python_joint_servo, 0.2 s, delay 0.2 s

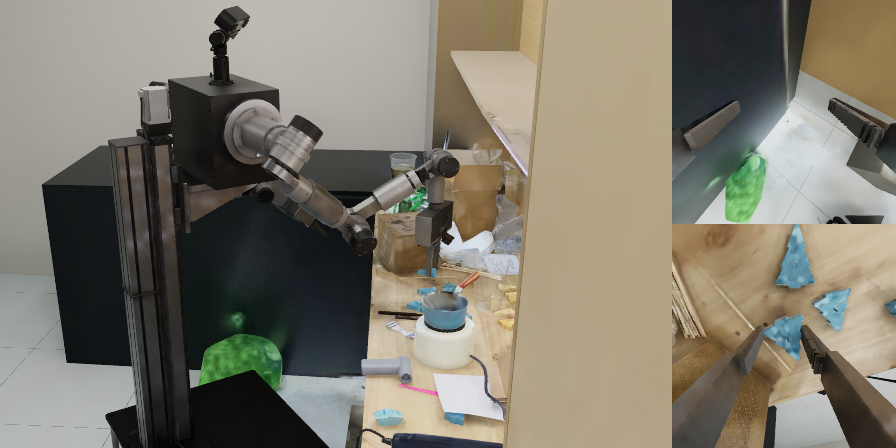R joints 140 -100 -69 -75 -25 120 41, 528 -321 45, 0 1 -100, -87 -50 0, 38. L joints -80 -88 103 -100 16 45 -22, 590 401 -86, 72 2 -69, 3 -100 0, 92. Torso joints 620. Base. Head -39 39. Camera -662 -1771 852, 49 80 -34, 85 -52 0
right.servo_j([2.443, -1.745, -1.211, -1.316, -0.439, 2.090, 0.713])
right.gripper.move(0.038)
left.servo_j([-1.388, -1.531, 1.801, -1.739, 0.272, 0.780, -0.376])
left.gripper.move(0.092)
torso.move(0.620)
base.move(0.000, 0.000, 0.000)
head.move(-0.686, 0.679)

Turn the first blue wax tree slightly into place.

right.servo_j([2.434, -1.745, -1.211, -1.315, -0.436, 2.083, 0.713])
right.gripper.move(0.027)
